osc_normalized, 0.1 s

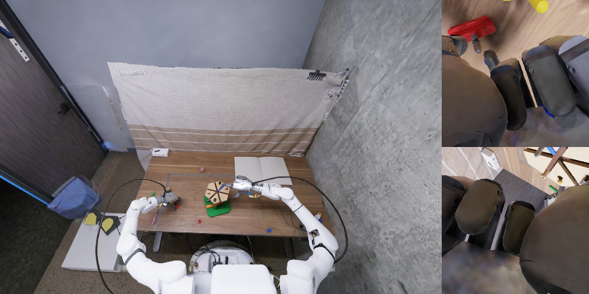R 528 -11 270, 14 51 -85, -54 -68 -49, 92, tips -25 -114 238, -28 -219 239, 4 -138 136, 28 -137 128, 36 -151 114. L 538 380 35, 1 -1 -100, 90 -44 1, 22, tips -53 152 220, -51 181 221, -24 140 124, -1 144 121, 16 150 113. Camera -42 73 1317, 67 -2 -74, -2 -100 1

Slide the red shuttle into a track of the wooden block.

[0.000, 0.000, 0.000, 0.000, 0.000, 0.000, -1.00, 0.000, 0.000, 0.000, 0.000, 0.000, 0.000, 0.000, 0.000, 0.000, 0.000, 0.000, 0.000, 0.000, 0.000, 0.000, -0.001, 0.001, -0.005, 0.000, 0.000, 0.000, 0.51, 0.000, 0.000, 0.000, 0.000, 0.000, 0.000, 0.000, 0.000, 0.000, 0.000, 0.000, 0.000, 0.000, 0.000, 0.000]
